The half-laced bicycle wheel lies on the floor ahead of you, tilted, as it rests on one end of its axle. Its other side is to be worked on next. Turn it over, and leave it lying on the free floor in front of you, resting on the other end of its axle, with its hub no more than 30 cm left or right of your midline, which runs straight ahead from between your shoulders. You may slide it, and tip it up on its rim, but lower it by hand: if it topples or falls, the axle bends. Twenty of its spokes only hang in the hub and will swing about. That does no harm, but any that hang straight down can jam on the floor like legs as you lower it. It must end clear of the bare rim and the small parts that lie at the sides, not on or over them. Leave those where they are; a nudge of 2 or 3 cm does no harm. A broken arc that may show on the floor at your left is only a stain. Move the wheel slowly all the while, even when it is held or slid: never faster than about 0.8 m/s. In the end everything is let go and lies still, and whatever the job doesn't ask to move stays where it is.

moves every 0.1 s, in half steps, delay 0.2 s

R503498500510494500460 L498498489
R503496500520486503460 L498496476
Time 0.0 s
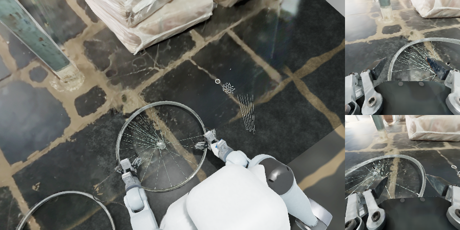C571 R534804327446556562576500566102e636730220 L434807297469559575592498540101e494753156

R509504492526482502469 L496492462e481472459
R515506489529480501488 L496490455e475464449
R518508486527478500500e534478528 L497490450
R522508487526476499500 L497490450
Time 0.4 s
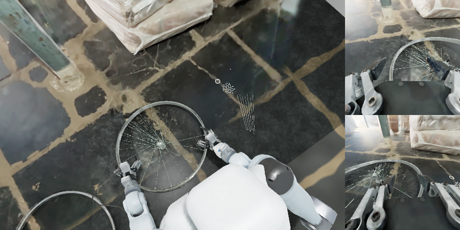C571 R534801327437541565567488573061e640728223 L434806290469558575592498540101e493749151

R523508485527476497500 L496490452
R526508485527476497500 L496490452
R526508485525476496500 L496490452e497458460
R529510484528476493500 L496490452e497456460
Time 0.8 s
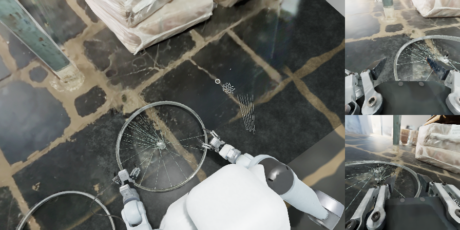C571 R538800325425528560554472580061e645724228 L433804281469558575592498540101e493741143

R529508484528476493500 L494490451
R529508487526476492500 L497490450
R528508489527476490500 L495490449
R528508489527476490500 L497490450
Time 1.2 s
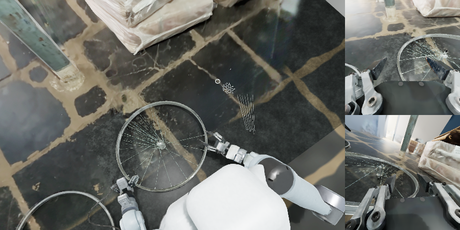C571 R543801321416520550537453581061e649723233 L432802271469558575592498540101e493733136

R528508489527478490500e522486544 L496490452
R527506490527478490500e528482553 L496490452
R523508482524474491500 L494492451
R523510482526476492500 L495492449
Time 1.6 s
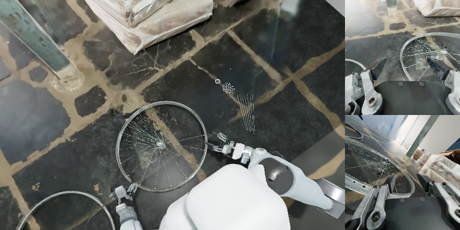C571 R548801318409517538519435573061e652721241 L432800262469558575592498540101e496725130

R523512482526474492500 L496490452
R521514481526474492500 L496490452
R522514484525474493500 L496490452
R521514485524474495500e506490569 L495492449
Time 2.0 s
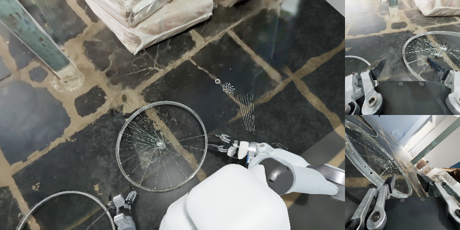C571 R552803314404515524502420560061e657717256 L431798252469558575592498540101e499716125

R519514487522472497500e502494571 L497492450
R518516486522470497500 L495492449
R517518487521470498500 L495494449
R515518493518468499500e488506571 L495494446
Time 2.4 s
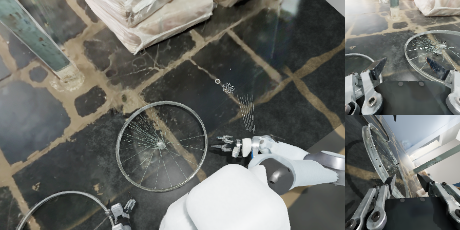C571 R555805311401515506489411544061e657716269 L430795243469558575592498539101e502707122

R514520495517468500500e484502583 L495494446
R512520494516466499500 L495494446
R508522493514466498500 L494494448
R506518502514468498500 L494494451
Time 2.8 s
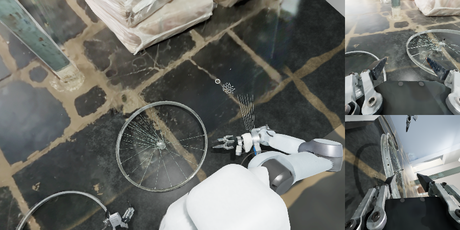C571 R557808307403515483481406528061e654718281 L430793233469558575592498539101e505700121

R504512505508482499500e483498554 L495498466
R502510504506484499500e483492554 L499498472
R506516492505478496500 L497496473
R502512501504484498500 L497498470
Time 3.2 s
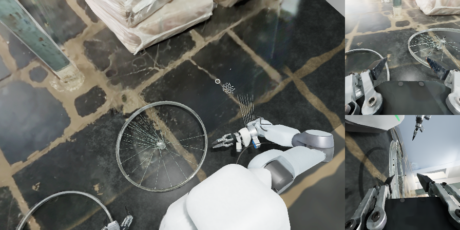C571 R558811307407517467476404517061e650720290 L429792226469558575592498539101e507695120

R502510501504488498500 L498498476
R498508499503492500500e487494535 L499500484
R497506500503488500500e482492541 L498500486
R505512496505482496500 L499498484
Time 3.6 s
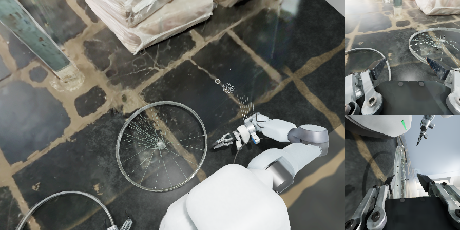C571 R557812307411519459475404512061e647721296 L429792222469558575592498540101e508692120

R499512502505482496500 L497498480
R497512500504482498500 L499498482e494482495
R493506502503490500500e483500527 L498500489e492486497
R498504503e493492520 L499502494
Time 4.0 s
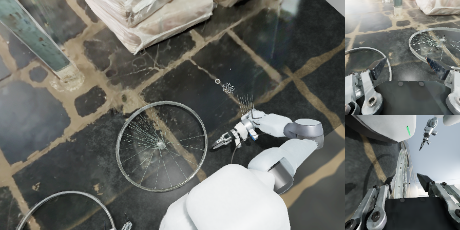C571 R558815306418522448471404504061e643721302 L428791219469558575592498540101e508691120

R507504498
hold
hold
hold
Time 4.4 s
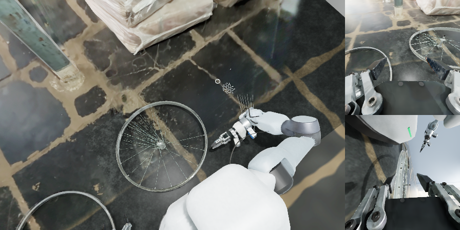C571 R557815306418523447471404504061e641722304 L428791219469558575592498540101e507689119

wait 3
R482520487
R465540474
R461536472
R463524473e483514510
R461518476e487504515
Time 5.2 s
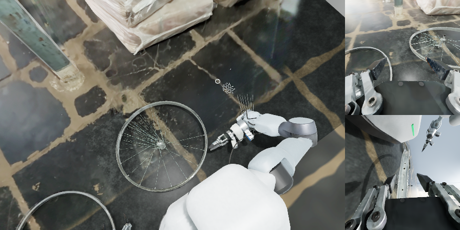C571 R552820303418523447471404504061e639725304 L428791219469559575592498540101e507689119

R464512468
R466506475
R477502483
R481502486e491498513
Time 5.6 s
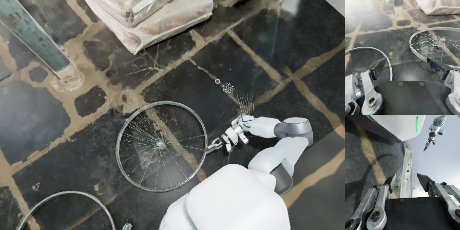C571 R546824299418524447470405503061e637727305 L428791219469559575592498540101e507689119

R481502486e490498517
R485502484
R488502489
R485502489
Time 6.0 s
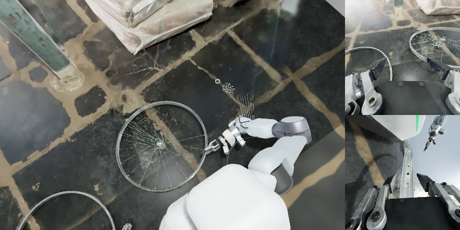C571 R543825297418523447470405504061e635727306 L428791219469559575592498540101e507689119

R482502487
R482500487e489498515
R489500492499500502460e491496516
R498500493500498500460
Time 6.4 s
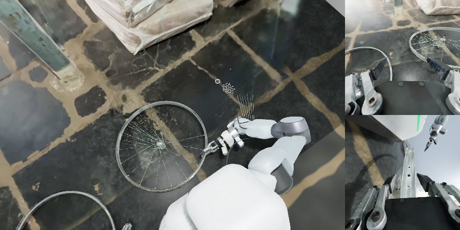C571 R540825296418523448471404504061e635727307 L428791219469559575592498540101e507689119

R501500498500500500460
R501500498500500500467
R501502498500500500469
R501502498500500500471
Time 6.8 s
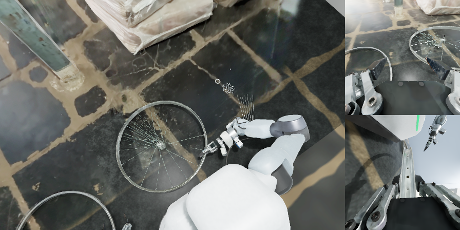C571 R540825295418522447471404504030e634727308 L428791219469559575592498540101e507689119

R500500500498500499472
R500500500498500499472
hold
hold
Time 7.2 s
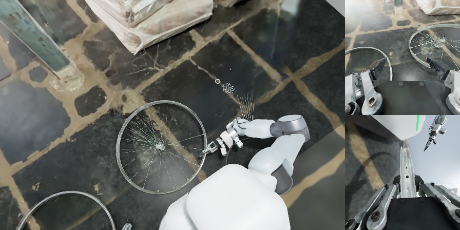C571 R540825295418522448471404504030e634727308 L428791219469559575592498540101e507689119

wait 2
R496480499499500494490
R488458499499500492490
R477426498495502489490
R462402497493502490490
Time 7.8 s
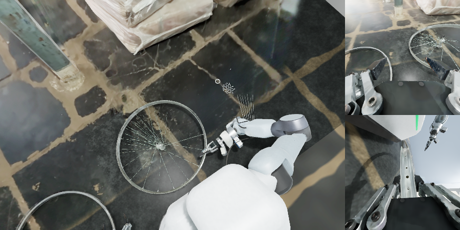C571 R540823295419527447466406504030e637722309 L428791219469559575592498540101e507689119

R448384489493502490490e531416523
R439378485493504490490e525414521
R431376479492506491490
R428380477490506493490
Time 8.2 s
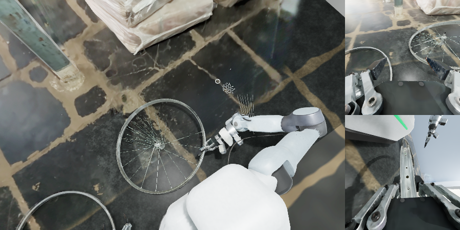C571 R533806295422536449453412510030e643708311 L428791219469559575592498540101e507689119

R422382478490506493490
R417382478492508491490
R414386479492508491490
R411388482493508492490
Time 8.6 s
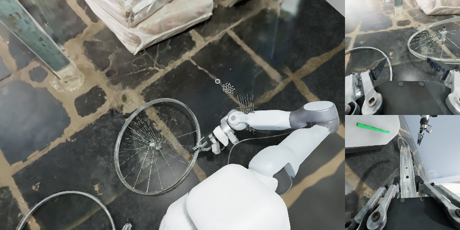C571 R521787292423542452444420519030e646698313 L428791219469559575592498540101e507689119

R407392484493508490490
R406394483493508490490
R403400483494510491490
R402404485493510490490
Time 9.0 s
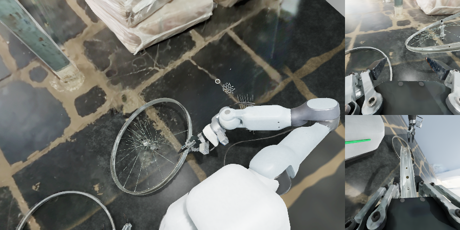C571 R505769290426549455435429529030e643698316 L428791219469559575592498540101e507689119

R399408488493510490490
R397412491493512490490
R396416493492514491490
R395420495492514491490
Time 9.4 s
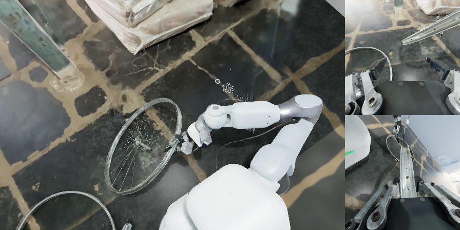C571 R486755288428556459430440540030e629707325 L428791219469559575592498540101e507689119

R407432498494512495490e390546541
R420444504495512496490e404534529
R426450505494514495490
R451462506497508500490
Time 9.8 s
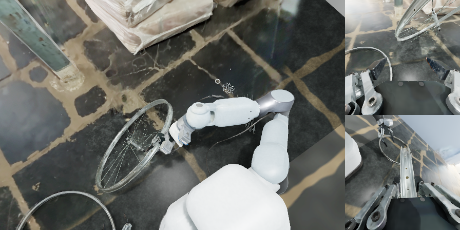C571 R469745288430560462430450550030e609715334 L428791219469559575592498540101e507689119

R450464508497508500490
R436460510495514496490
R426458513494516495490
R451468509496510499490
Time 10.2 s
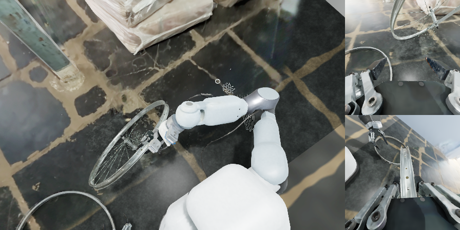C571 R458739289430562465432455558030e596717337 L428791219469559575592498540101e507689119

R451470513496512499490e451478516
R435464517495516496490e447398545
R427464518494516495490
R454476518501510498490
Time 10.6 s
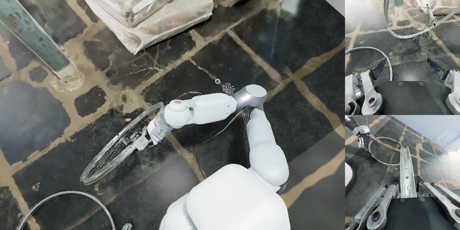C571 R447735290429563468436462567030e584711341 L428791219469559575592498540101e507689119

R452478522501514498490e461410519
R439474525495518496490e449394515
R430472531495520494490
R453480523497514498490
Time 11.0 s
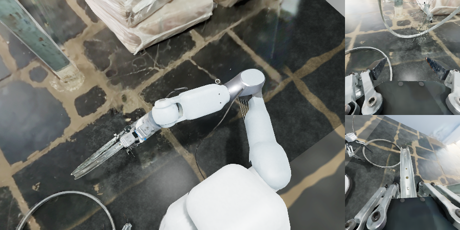C571 R437731293429565473442467574030e574692347 L428791219469559575592498540101e507689119

R455482527498516499490
R442478535494522498490e455434494
R436478540495522496490
R437480548495526496490
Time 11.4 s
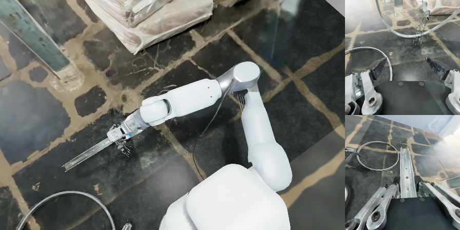C571 R426728298428566479451474583030e565679347 L428791219469559575592498540101e507689119

R438480554492530497490e453446486
R450482548496524499490e463454486
R458486546497522498490
R464486546496522499490
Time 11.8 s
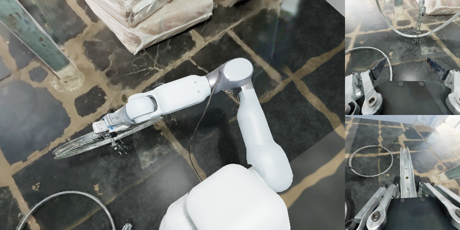C571 R415725306428568487465481592030e556670345 L428791219469559575592498540101e507689119

R469488542497520500490
R476490537497518500490e483466490
R485492521500510500490e487454488
R489492519500508500490
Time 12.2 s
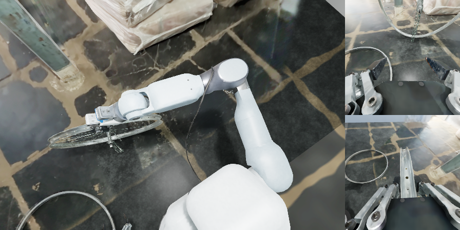C571 R409724313427568494479485597030e552667343 L428791219469559575592498540101e507689119

R489492519500508500490
R489492522500510500490e491466488
R490492520500508500490e491456486
R491494518502506501490
